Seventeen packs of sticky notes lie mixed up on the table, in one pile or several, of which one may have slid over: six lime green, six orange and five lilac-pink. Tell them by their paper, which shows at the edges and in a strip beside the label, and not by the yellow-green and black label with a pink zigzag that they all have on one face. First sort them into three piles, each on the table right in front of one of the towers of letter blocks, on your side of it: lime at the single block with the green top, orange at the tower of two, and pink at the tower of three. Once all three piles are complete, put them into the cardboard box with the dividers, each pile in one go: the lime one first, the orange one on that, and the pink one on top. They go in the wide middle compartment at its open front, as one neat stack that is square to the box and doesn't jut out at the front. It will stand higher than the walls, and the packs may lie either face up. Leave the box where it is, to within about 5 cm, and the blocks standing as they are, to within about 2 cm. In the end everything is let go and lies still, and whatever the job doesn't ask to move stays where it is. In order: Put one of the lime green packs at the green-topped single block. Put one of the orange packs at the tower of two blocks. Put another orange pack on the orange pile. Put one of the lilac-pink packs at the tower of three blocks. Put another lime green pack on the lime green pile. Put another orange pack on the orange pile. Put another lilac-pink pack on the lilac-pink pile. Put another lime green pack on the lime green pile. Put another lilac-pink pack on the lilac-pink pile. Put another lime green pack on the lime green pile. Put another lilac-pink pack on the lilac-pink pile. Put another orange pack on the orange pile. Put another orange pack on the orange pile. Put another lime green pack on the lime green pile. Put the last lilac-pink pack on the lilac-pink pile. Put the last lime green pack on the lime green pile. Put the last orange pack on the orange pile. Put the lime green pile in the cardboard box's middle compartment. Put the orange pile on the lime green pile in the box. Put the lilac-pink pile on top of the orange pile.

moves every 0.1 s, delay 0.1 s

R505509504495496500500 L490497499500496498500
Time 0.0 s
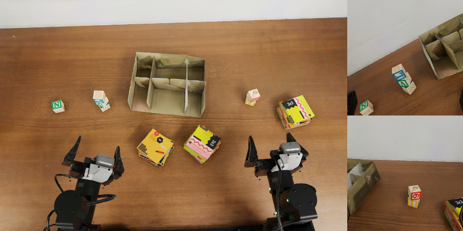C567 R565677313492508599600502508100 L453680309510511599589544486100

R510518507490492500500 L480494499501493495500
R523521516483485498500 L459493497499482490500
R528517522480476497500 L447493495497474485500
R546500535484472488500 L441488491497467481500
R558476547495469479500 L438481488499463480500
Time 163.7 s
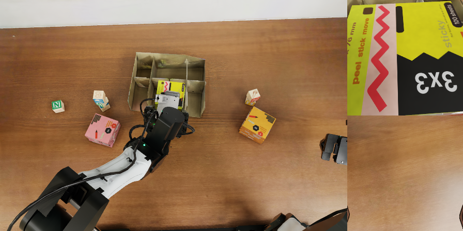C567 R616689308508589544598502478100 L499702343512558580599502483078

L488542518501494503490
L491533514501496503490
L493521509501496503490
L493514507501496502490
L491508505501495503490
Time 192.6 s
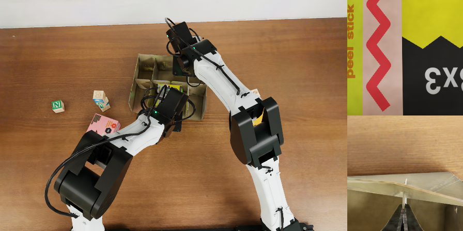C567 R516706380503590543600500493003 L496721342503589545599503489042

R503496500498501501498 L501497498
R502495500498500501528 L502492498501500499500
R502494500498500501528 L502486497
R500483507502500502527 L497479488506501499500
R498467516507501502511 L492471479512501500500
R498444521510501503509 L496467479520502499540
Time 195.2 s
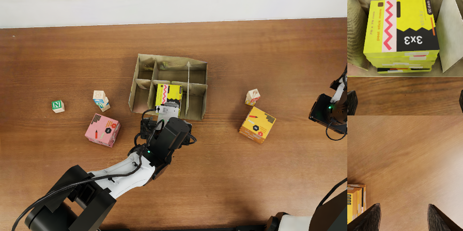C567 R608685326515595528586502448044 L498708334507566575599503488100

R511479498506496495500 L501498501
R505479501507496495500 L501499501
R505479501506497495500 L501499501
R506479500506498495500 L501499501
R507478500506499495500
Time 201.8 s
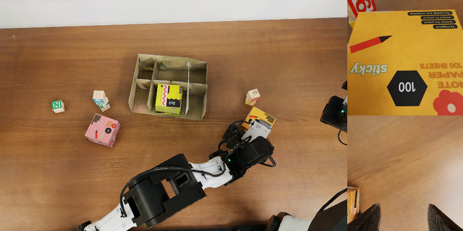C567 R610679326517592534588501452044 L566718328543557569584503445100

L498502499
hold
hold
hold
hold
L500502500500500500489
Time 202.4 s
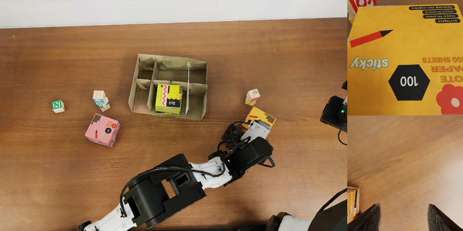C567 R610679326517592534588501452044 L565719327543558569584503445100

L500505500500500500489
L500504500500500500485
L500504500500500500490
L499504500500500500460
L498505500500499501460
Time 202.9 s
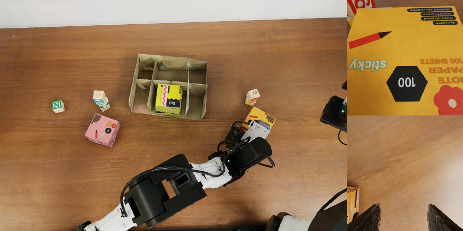C567 R610679326517592534588501452044 L566719327544557569583502445078

L499489500500499500460
L499473499501499499460
L497465497500499500460
L496457496500499500490
L500458498
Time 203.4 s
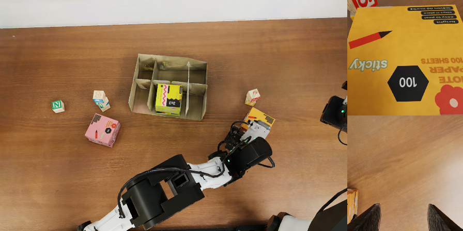C567 R610679326517592534588501452044 L563718326541562567584505445078

L504460501504500495490
L506461503504500494490
L506461503504500494490
L507461503504500494490
L507461504505500494490
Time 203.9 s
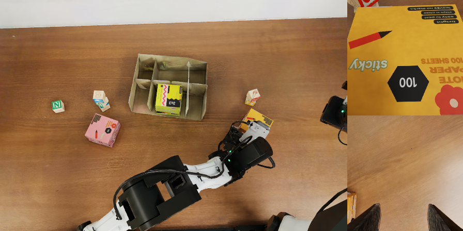C567 R610679326517592534588501452044 L563718325540563566583505445078

L508463505505499493490
L506469504504499494490
L504479504503499496490
L503490504502499498490
L502496504
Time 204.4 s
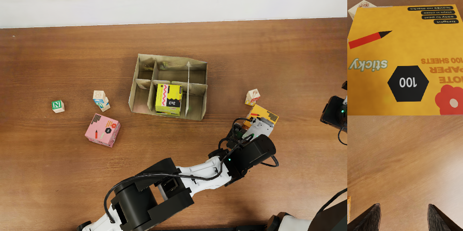C567 R610679326517592534588501452044 L564709325543559568583502445078

L502498503
L502498503
L502498503
L502498502
L502498502
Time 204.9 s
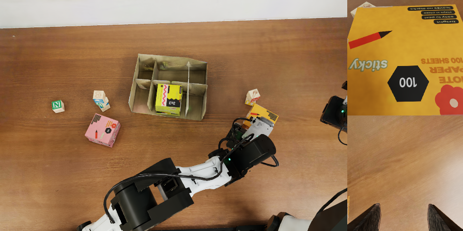C567 R610679326517592534588501452044 L564709326543559569584503445078

L502499501
hold
hold
L500503500
L500503500
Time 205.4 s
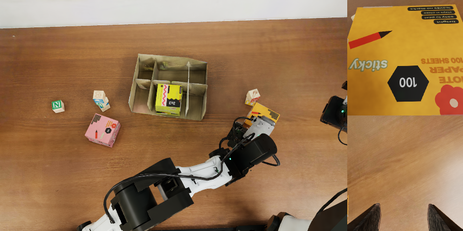C567 R610679326517592534588501452044 L565708326543558569584502445078

L500503500
L500503500
L499503500
L499503500
L501487501501499499490
L504471503502498496490
L498444506503495494490
L491420508504493492490
L464425510503490494490
L442440514502488496490
L422471518500486499490
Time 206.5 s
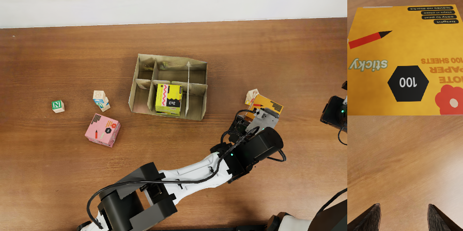C567 R610679326517592534588501452044 L561690327542555572586502449078

L408504522497484504490
L409521521495484506490
L414520518496486504490
L418509516498487501490
L420501516499489499490
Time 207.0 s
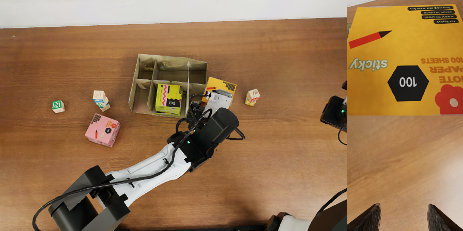C567 R610679326517592534588501452044 L525687339522557579596503471078

L426514515497491501490
L431530513494493503490
L450548507492495505490
L465556503492497504490
L484549502494499502490
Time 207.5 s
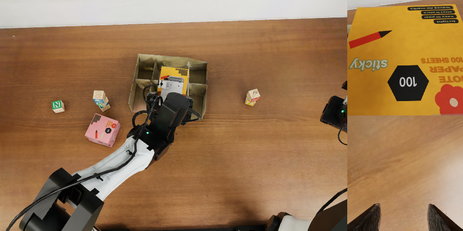C567 R610679326517592534588501452044 L499690350510554583599502487078

L493549498494502503490
L495539494494502502490
L494529494495502502490
L493523492495501502490
L493524491494501502490
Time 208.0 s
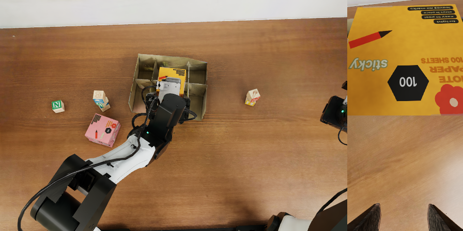C567 R610679326517592534588501452044 L500696352511553584599501487078

L493525490494501503490
L493525490494501503490
L493525490494501503490
L493526490493501503490
L494522492494501502490
L496514495496501501490
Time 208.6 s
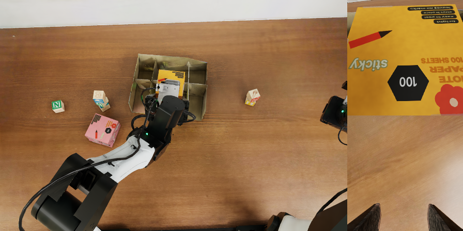C567 R610679326517592534588501452044 L499700350510556582599502486078

L498506497
L500502499
hold
hold
hold
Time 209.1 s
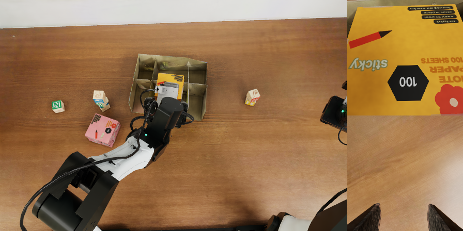C567 R610679326517592534588501452044 L498702350511558581599502485078

L499501503
L500500506
L499503506
L500503505
L501505503500500500490
L501511500498500501490
L499517496496501503490
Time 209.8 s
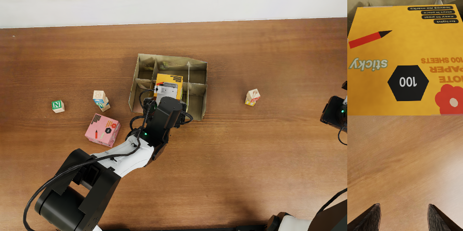C567 R610679326517592534588501452044 L497704350510559580599503486078

L498524493494501504490
L497525492493501504514
L496526491492501504510
L495519482493501504508
L496504475497501502500
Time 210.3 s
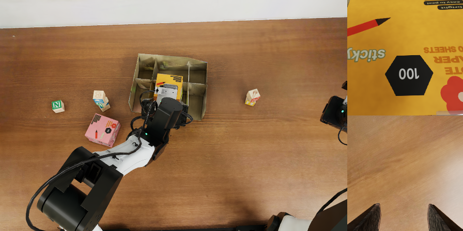C567 R610679326517592534588501452044 L497707349509562578599505485088

L495486465501501499500
L494472459503499498500
L477476461502502498513
L460487465501505498513
L444496470500509499506
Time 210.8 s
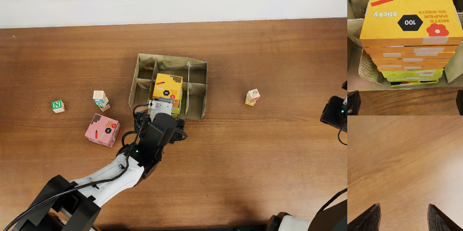C567 R610679326517592534588501452044 L491701336511560579599504483097

L442495476502514498500
L445490481505518498500
L448490482506522499500
L451502480502522500500
L454513477498521500500
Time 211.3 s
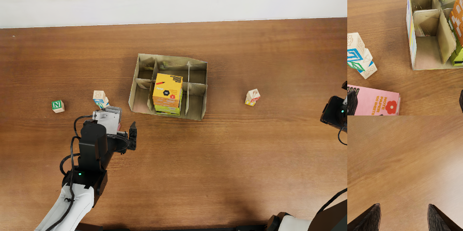C567 R610679326517592534588501452044 L454697329514556582598503481100

L472517479498518499500
L487514485500516498500
L503512489500514498500
L509508492500510498500
L512505494500508497500
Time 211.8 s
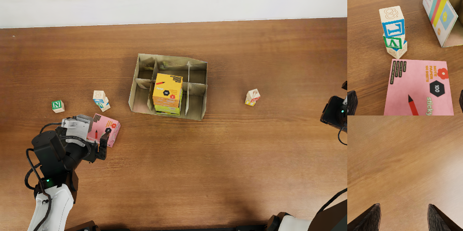C567 R610679326517592534588501452044 L442701325522557579596504471100

L510505495499505497500
L508505496499504497500
L507505496499503497500
L506504496499503498500
L504503497
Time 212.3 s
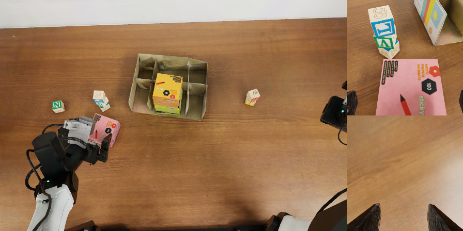C567 R610679326517592534588501452044 L444702324525557578595503467100

L502501499
hold
hold
hold
L501509497498500499500
L501516495496500499500
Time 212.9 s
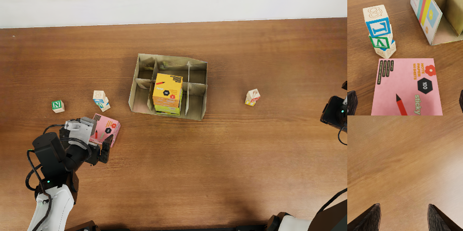C567 R610679326517592534588501452044 L445703324527557577594501466100

L501520496497500499500
L500517499
L500517500
L500517499
L500518499
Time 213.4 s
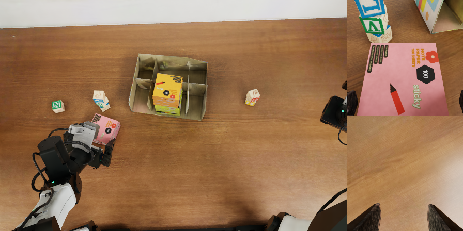C567 R610679326517592534588501452044 L445710323528559576594500466100

L500517499
L500517499
L499517499
L499516500
L498514502
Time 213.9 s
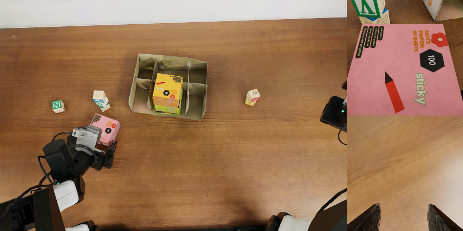C567 R610679326517592534588501452044 L445718323528559576594500466100

L498506504501500501500
L497499506503500501500
L498498504
L498498503
L499498502
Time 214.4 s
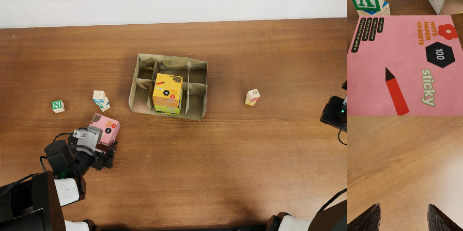C567 R610679326517592534588501452044 L445720324528558577594501466100

L499498502
L499498502
L498498502
L499499502
L499499502
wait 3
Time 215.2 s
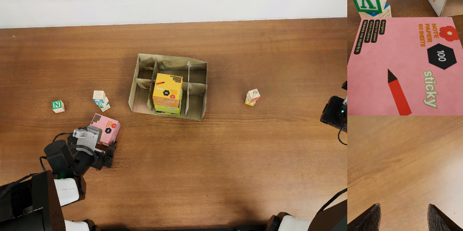C567 R610679326517592534588501452044 L445720324527557577594501466100

L500503500499500500489
L501507499498500500489
L500504501500500500485
L499501502501500500490
L500502500500500500460
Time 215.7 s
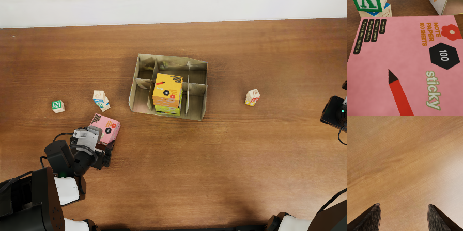C567 R610679326517592534588501452044 L445720324528557578594502465080

L500502499499500500460
L498488503503499502460
L496474506507499503460
L496468504506499503460
L496464503505500502490
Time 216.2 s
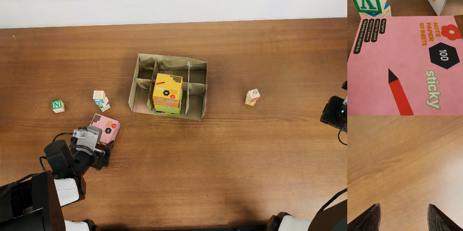C567 R610679326517592534588501452044 L445719324527557577594502466078

L497468500502500501490
L496468502502500501490
L495469510506501502490
L494471516509501503490
L495476516508501502490
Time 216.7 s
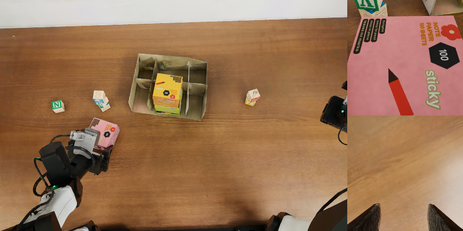C567 R610679326517592534588501452044 L445714319527562574594498467078

L496479514507501502490
L496478514508501502490
L496478515508501502490
L497481512507501502490
L499489507504501501490
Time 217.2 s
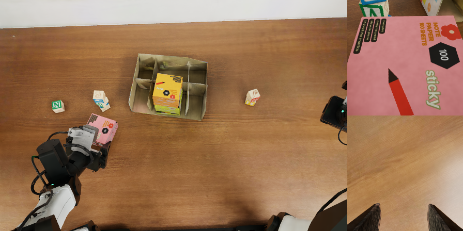C567 R610679326517592534588501452044 L444711321527559576594500467078

L500495503
hold
hold
hold
hold
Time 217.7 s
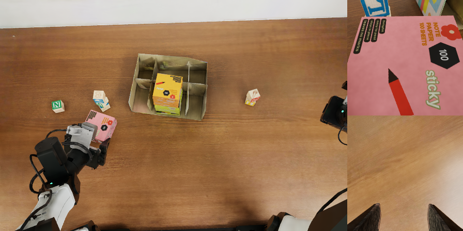C567 R610679326517592534588501452044 L444709323527557577594502466078

hold
L499481504505500502490
L497461509510499503490
L496433513514498504490
L495418513513496504490
L503424511506493501490
L511436510499490498490
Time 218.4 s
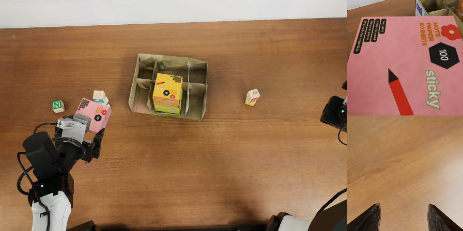C567 R610679326517592534588501452044 L443684326524548584594510468078

L529473513491486496490
L538500517486482496490
L547509525488480497490
L546506533493478498490
L548494539500477499490
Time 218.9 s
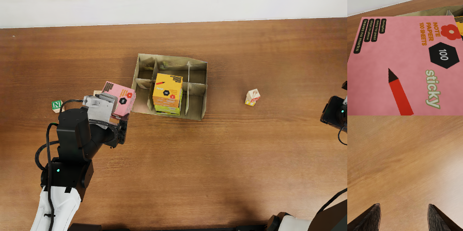C567 R610679326517592534588501452044 L468678332524558578595503469078

L549485543503477499490
L548491540503478500490
L545499538503480500490
L530520528501483502490
L517535520499486504490
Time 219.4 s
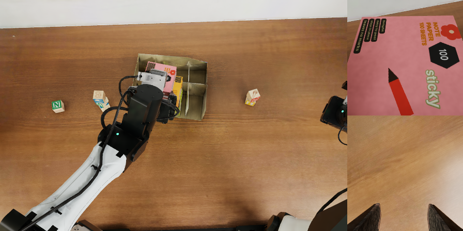C567 R610679326517592534588501452044 L495676346516557581598501479078

L504538513498489504490
L501532510499492503490
L499516508502493501490
L497510505502494501490
L495510502501494502490
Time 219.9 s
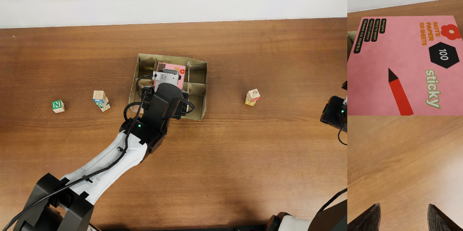C567 R610679326517592534588501452044 L499684350514557581599500483078

L495511500500495503490
L494512500499495503490
L494512500499495503490
L494512500499495503490
L494510499500495503490
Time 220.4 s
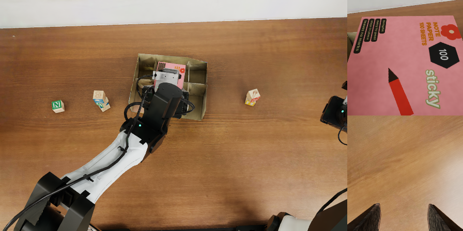C567 R610679326517592534588501452044 L498685351512558581599501484078

L495507499500496503490
L495505498500497502490
L496506498
L497506498
L499505498
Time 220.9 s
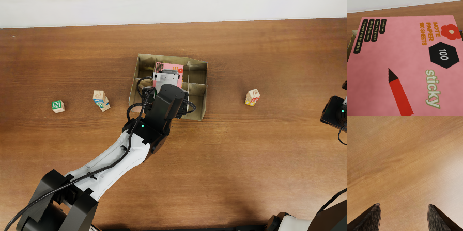C567 R610679326517592534588501452044 L497686351508557582599503488078

L500504498
L500502499
hold
hold
hold
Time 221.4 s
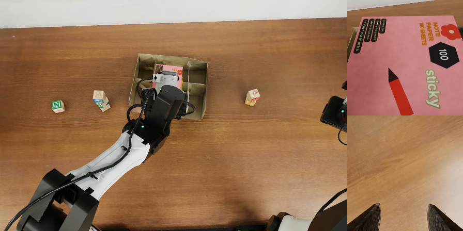C567 R610679326517592534588501452044 L497687350508558581599503488078

L503499502
L505499504
L504502503
L503502503
L502504501500501500490
L501510498498501501490
L499516495495501503490
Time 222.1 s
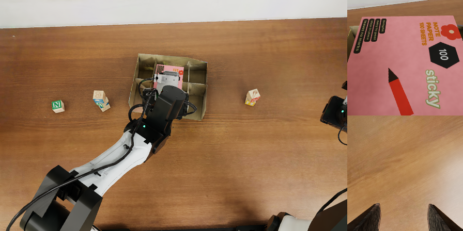C567 R610679326517592534588501452044 L498689351508558581599503488078

L498520493494502503490
L497521492493502504517
L497522491493502504517
L495514483494501503515
L494504475496501502500
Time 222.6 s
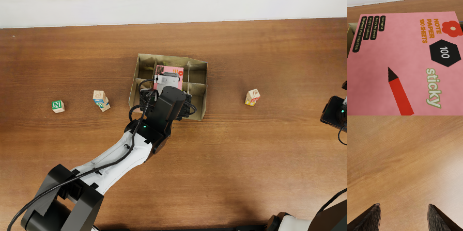C567 R610679326517592534588501452044 L497691350507559580599504488093

L494488464499501500500
L493469460504500497500
L494462458505499496506
L493468457503498498506
L494480465
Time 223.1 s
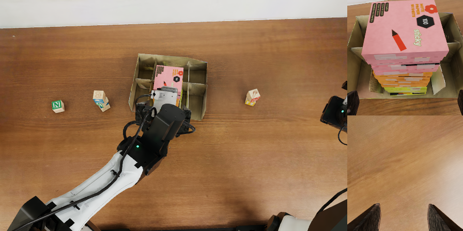C567 R610679326517592534588501452044 L497682334510558581599503486099

L494486474
L494495485
L495499492
L495502495
L495502496
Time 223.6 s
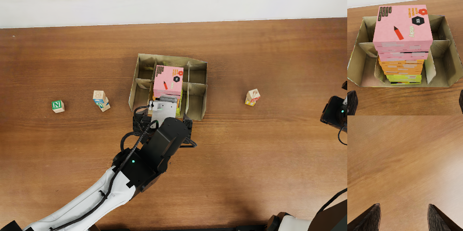C567 R610679326517592534588501452044 L496678329509556582599503488099

L496502495
L496503495
L497501497
L498501498
L499502498
